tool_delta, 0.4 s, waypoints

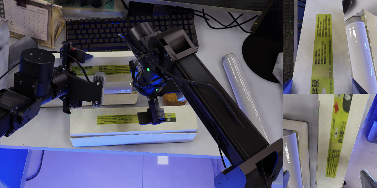R 55 680 368, -12 99 11, 18 13 -97, 85. L -79 668 440, 54 50 68, -6 82 -57, 70. Camera 848, 7 87 49, 100 -8 0

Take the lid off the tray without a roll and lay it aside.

R498509531487505513501 L478501507479516472459
